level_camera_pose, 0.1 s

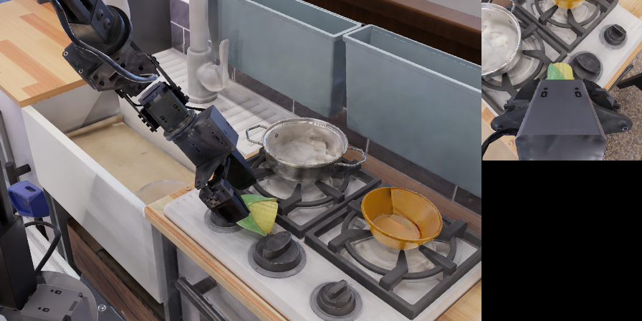R -2 385 478, 60 79 -10, -12 -4 -99, 52. Camera 432, 0 58 81, 100 0 0
R499596369560579490488496401052

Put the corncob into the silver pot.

R501598370559580491486499401053
